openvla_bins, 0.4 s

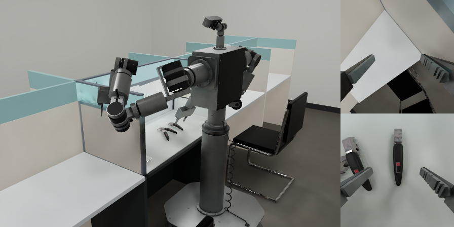R 75 61 2278, -34 69 64, 74 -22 63, 78. L -313 5 1555, -23 82 52, 95 8 29, 78. Camera 906, 0 -94 -34

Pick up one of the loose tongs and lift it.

127 130 129 129 128 126 230 128 128 128 128 128 128 254
